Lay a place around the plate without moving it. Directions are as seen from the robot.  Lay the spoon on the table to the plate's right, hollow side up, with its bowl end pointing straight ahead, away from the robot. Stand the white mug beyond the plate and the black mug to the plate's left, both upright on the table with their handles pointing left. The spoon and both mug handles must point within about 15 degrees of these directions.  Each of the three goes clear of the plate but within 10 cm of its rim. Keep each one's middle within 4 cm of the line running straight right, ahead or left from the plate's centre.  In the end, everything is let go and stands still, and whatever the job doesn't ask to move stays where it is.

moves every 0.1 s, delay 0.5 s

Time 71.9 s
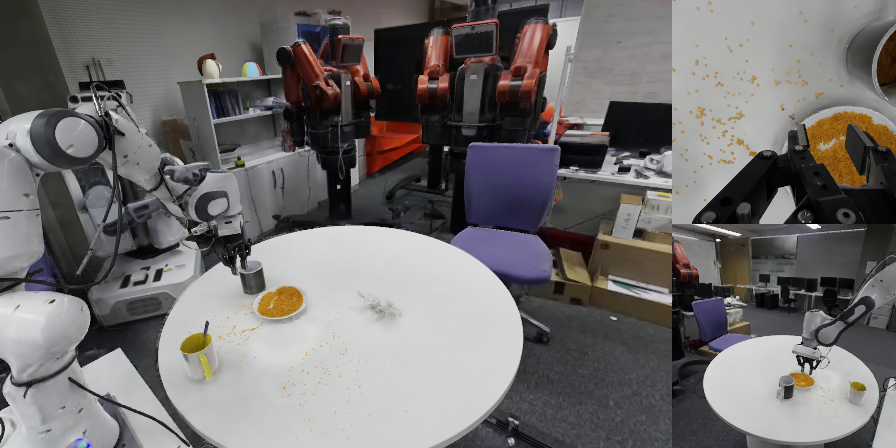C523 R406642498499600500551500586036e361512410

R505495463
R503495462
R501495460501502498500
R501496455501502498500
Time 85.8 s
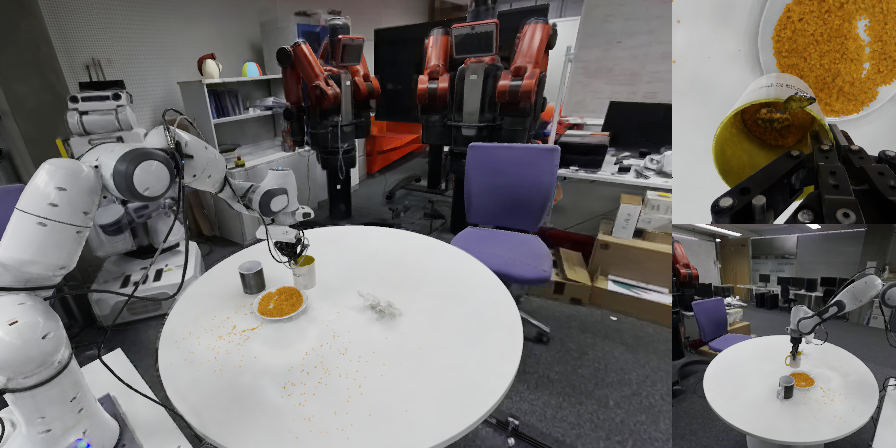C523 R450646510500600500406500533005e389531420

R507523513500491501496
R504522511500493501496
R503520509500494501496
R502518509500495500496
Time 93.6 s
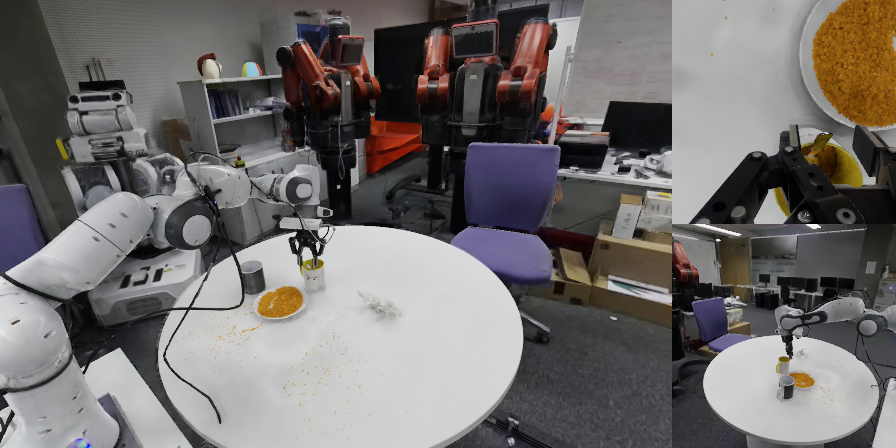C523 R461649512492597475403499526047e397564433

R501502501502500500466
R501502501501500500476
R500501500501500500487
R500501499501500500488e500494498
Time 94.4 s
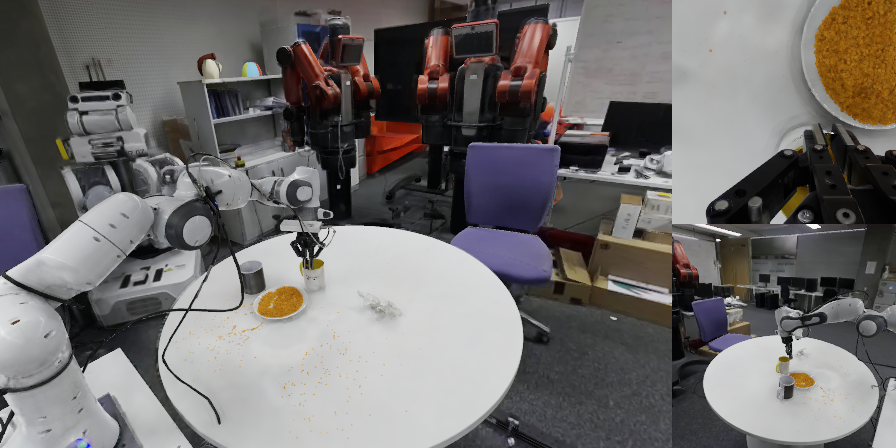C523 R462651512493597476403499526012e397565433

R499499498
R499499498
R499491498
R499483498
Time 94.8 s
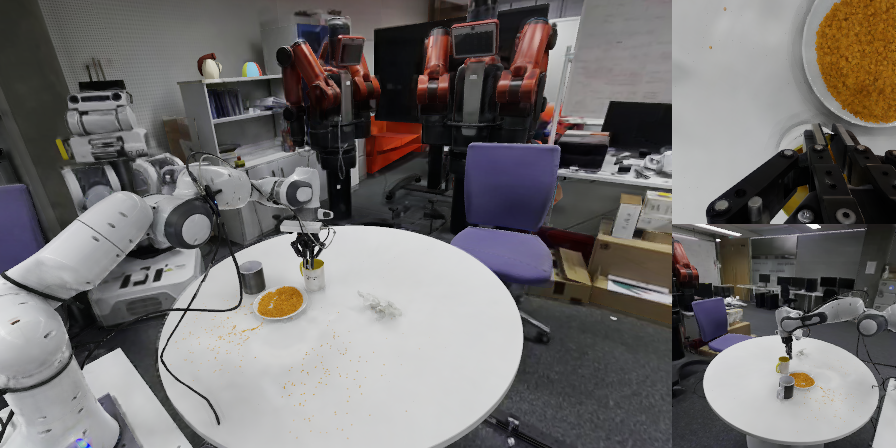C523 R462651513493597477403500526012e397564433

R499461495
R498442493
R497425490
R496415488
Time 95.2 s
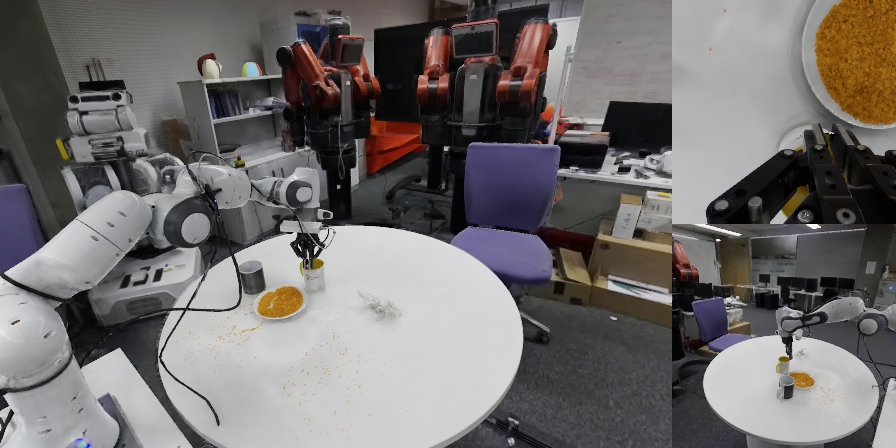C523 R462651512493597477403499526012e397562432

R495437489
R496463492
R497487495
R498501496
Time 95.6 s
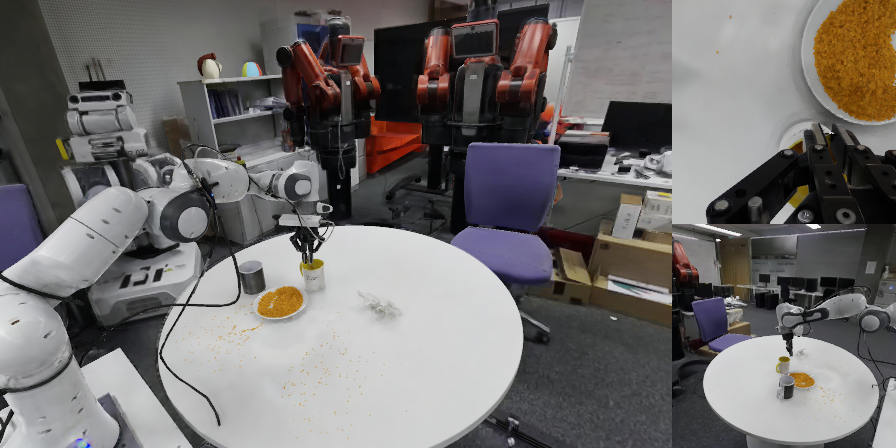C523 R462642512494597478403500526012e397558431

R498504498
hold
hold
R501498501
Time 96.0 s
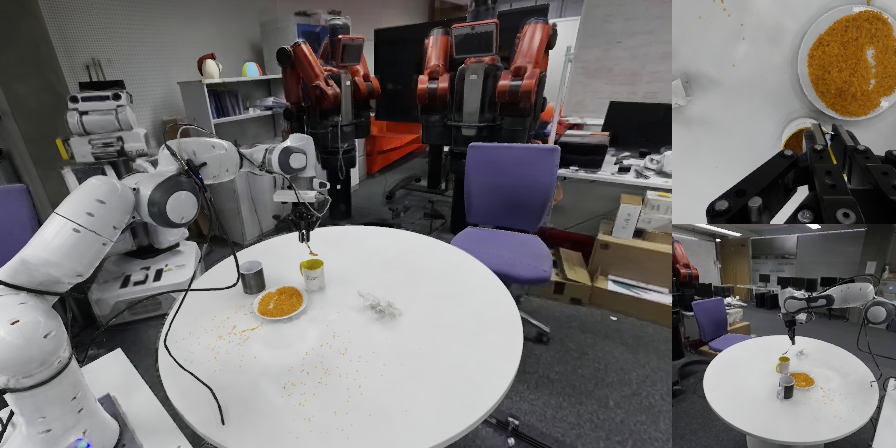C523 R462623510494597478404501527012e395549429

R502498502
R502498502
R502499503
R502501503
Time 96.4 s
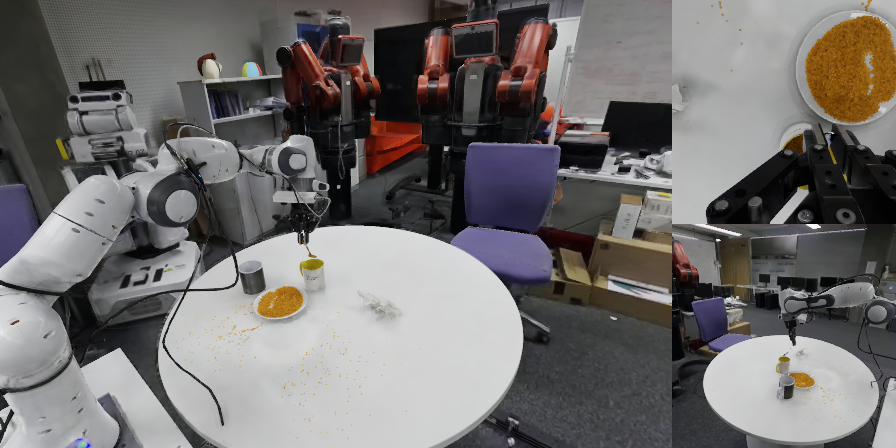C523 R461624509493597477404500527012e395548428

R502502502
R501503501
R500502501
hold
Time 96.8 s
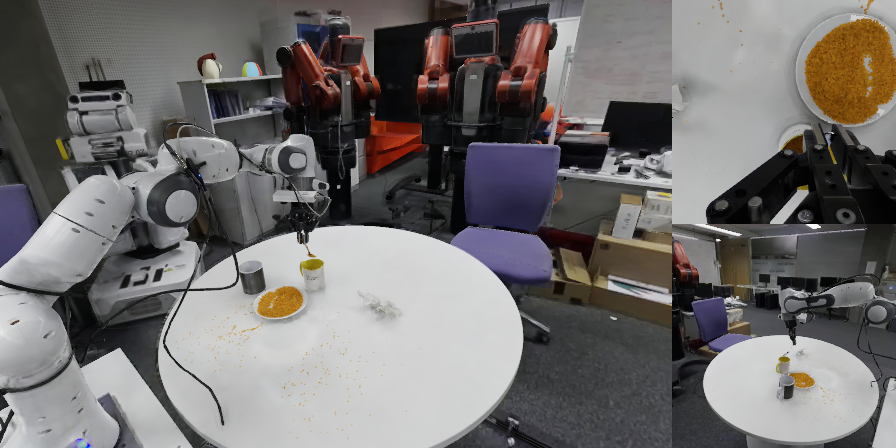C523 R461623508493597476403499526012e395549429

hold
hold
hold
hold
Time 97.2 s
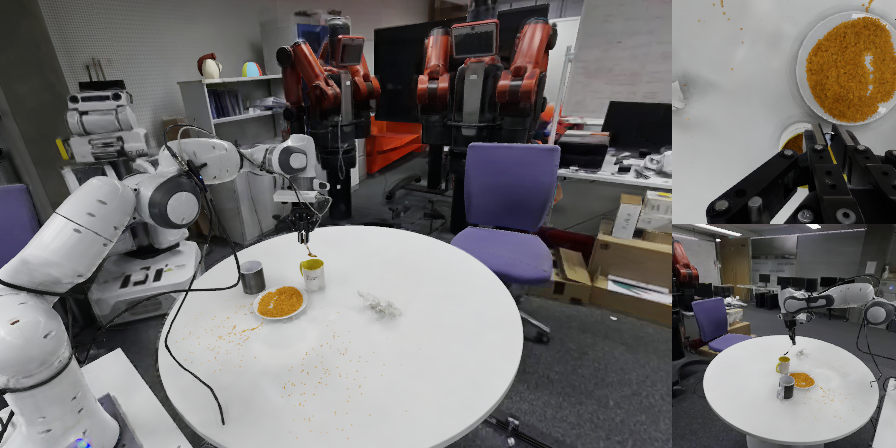C523 R461624509493597476403499526012e395550429

hold
R500499491502502498490
R499499485504503497490
R497497472507505494490
R494495469506505495490
R489492465505506496490
R485493456507508494490
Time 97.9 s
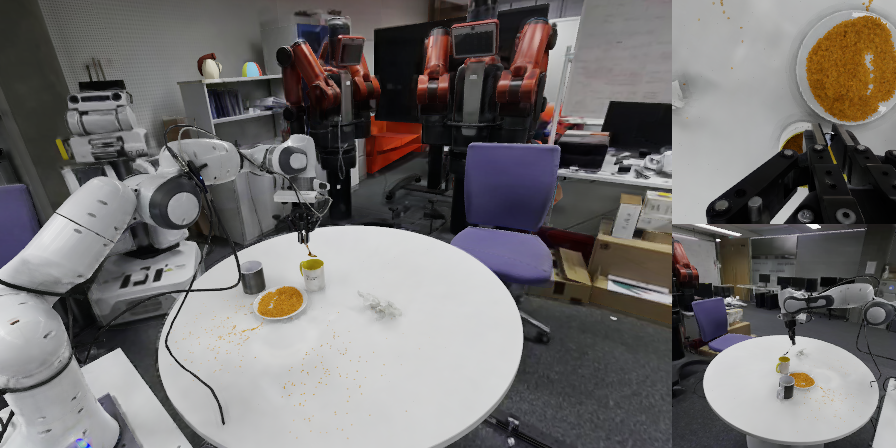C523 R461624509493597477403499526012e395549429

R484496449510510492490
R483499443511511491490
R480503436512512491490
R479507433513512491490
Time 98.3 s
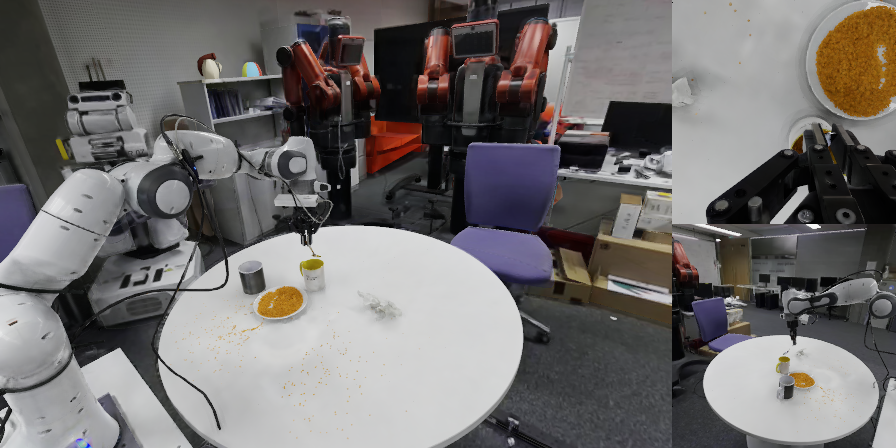C523 R464625507497598482404502527012e394540424

R477510436513512491490
R477518440514512492490
R477524445515512492490
R478527450515511492490
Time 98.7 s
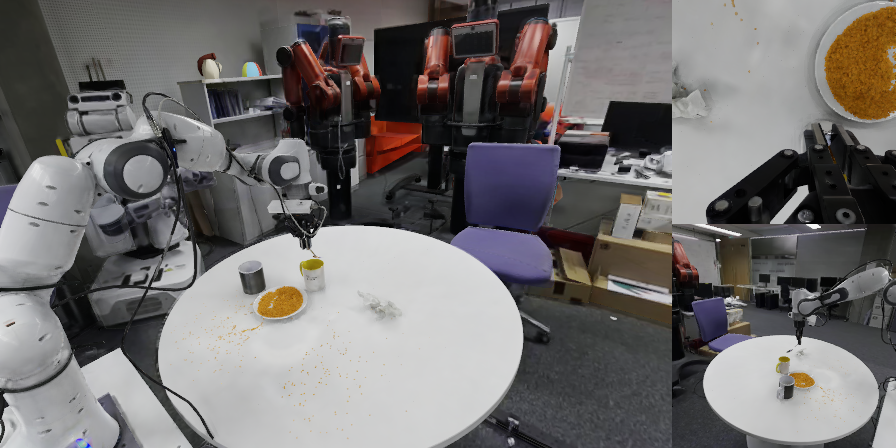C523 R464624498503600491406506533012e389526414

R480533457516511492490
R481536464516512493490
R483536469516512493490
R485538475516511494490
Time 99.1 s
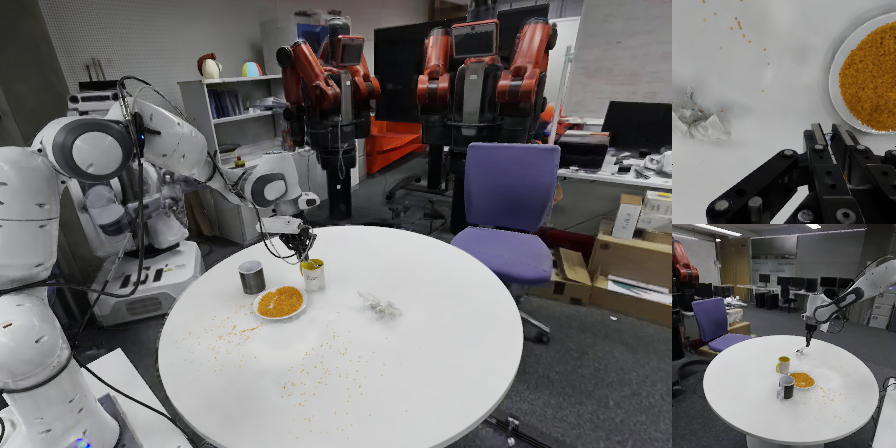C523 R462629484512599503410510542012e382514403

R488541480516511494490
R490543484516511494490
R492546487516510494490
R493546489516510494490
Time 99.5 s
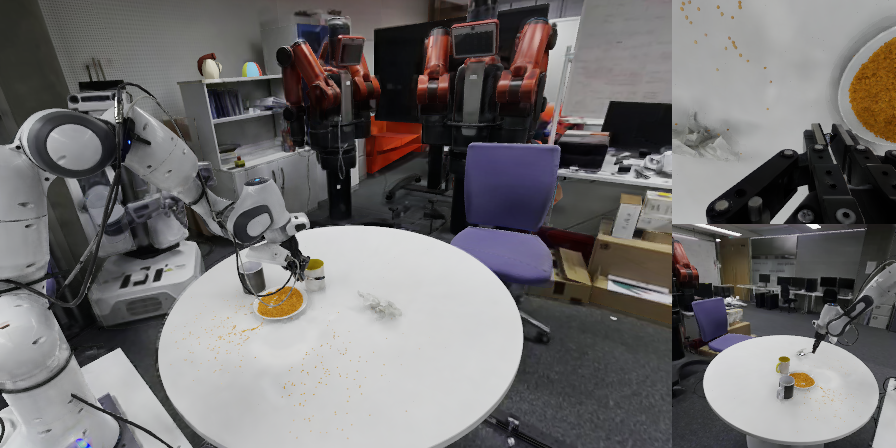C523 R459640475521597516414510551012e380511399

R494543490515510495490
R495533491512508497490
R495527493509506498490
R496520495506505499490
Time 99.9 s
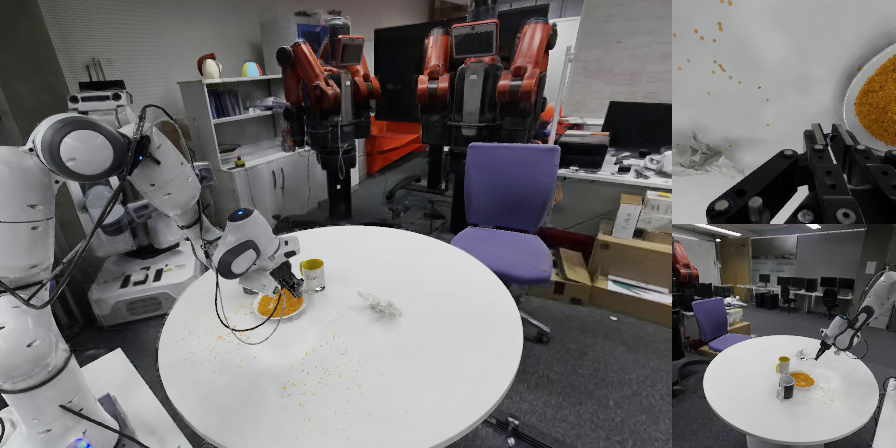C523 R457651471529592528420507559012e385514400

R497515497505504499490
R498512498504503499490
R498509498504503499490
R499508498504503499490
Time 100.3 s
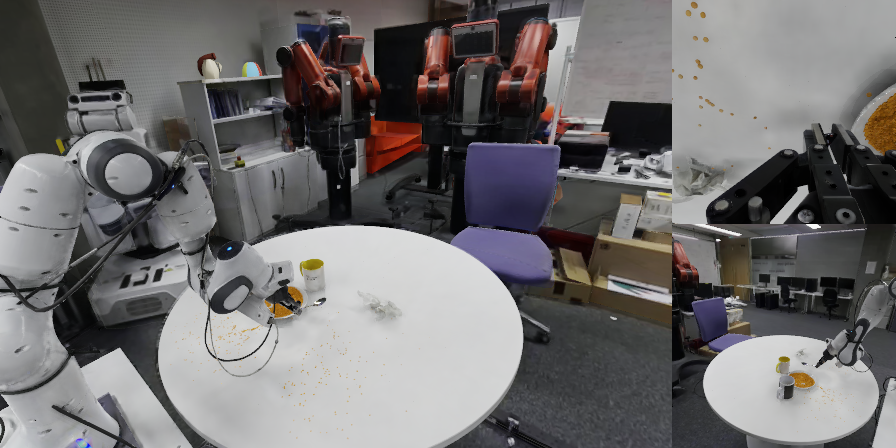C523 R455664468535586537424503565012e395523405

R499508497504503499490
R499508497503502499490
R498508497503502499490
R499505497503502499490
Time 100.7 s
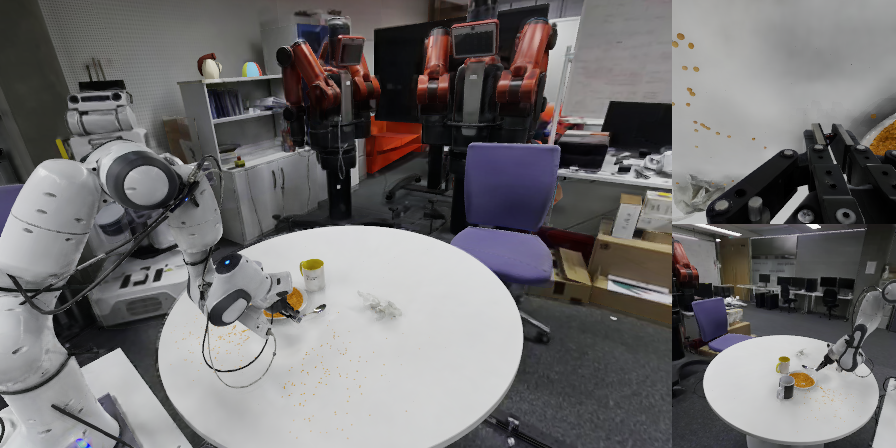C523 R455670467536585539425502566012e400529407

R498503497502502500490
R497502496
R497502496
R497502496
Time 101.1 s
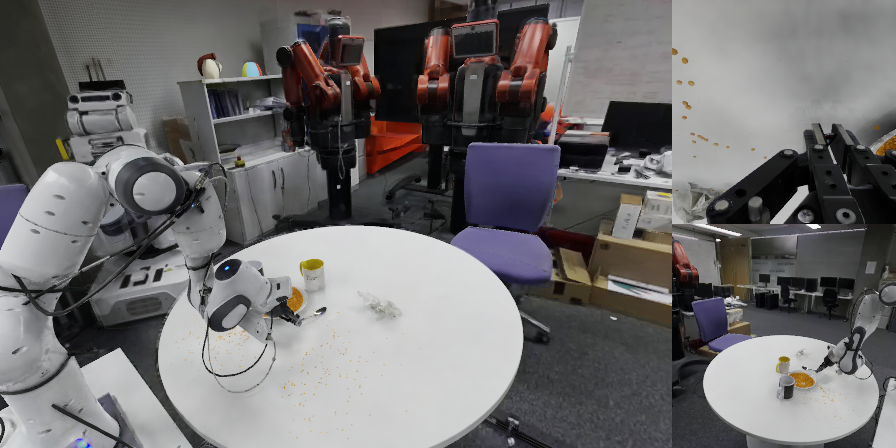C523 R455673467537584539425501567012e401531408

R497502496
R497502496
R497501496
R497501496
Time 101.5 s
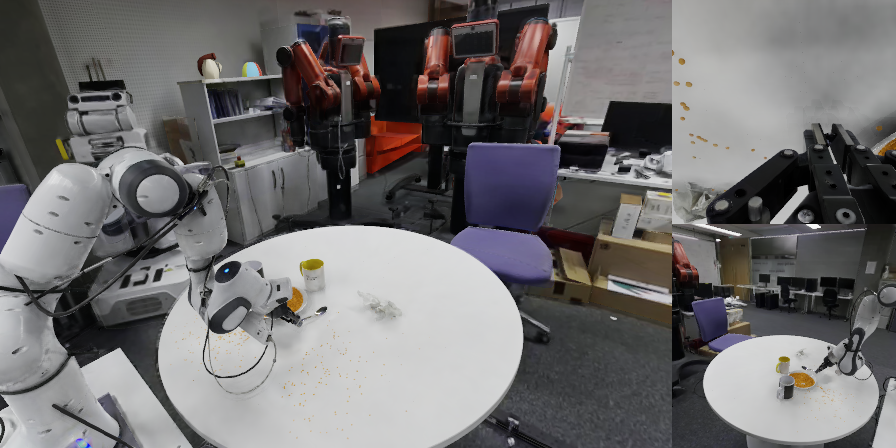C523 R455674468538584540426501567012e402533409

R497500496
R497500497
R497499498
R498499499
R499499500
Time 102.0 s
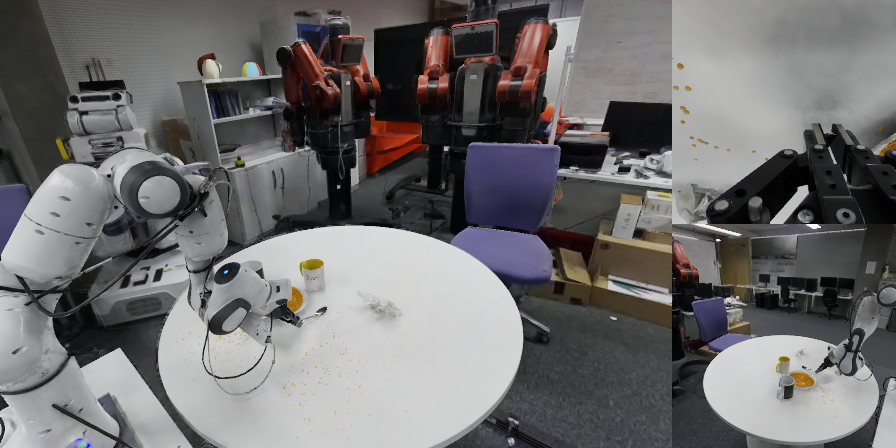C523 R455674467538583540427500568012e403533409

hold
hold
hold
hold
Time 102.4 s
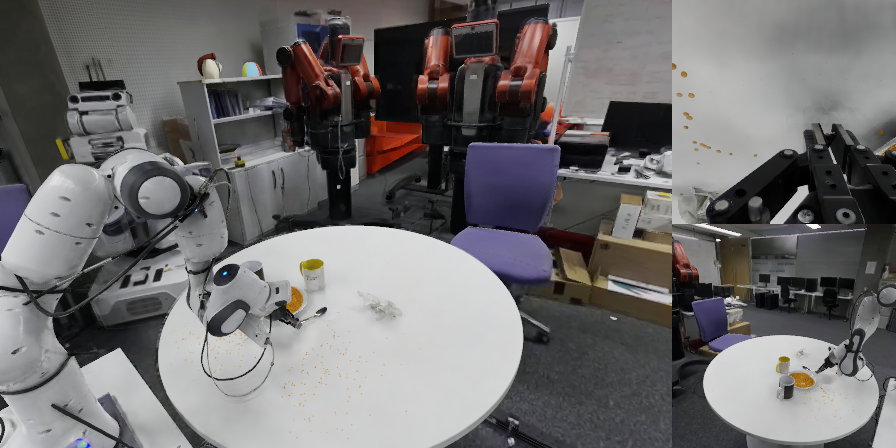C523 R454675466538583540427500568012e403533409

hold
R500498501
hold
R500498501
R500498501500500500514
R500498501500500500514
R500498501500500500514
R500498501500500500506
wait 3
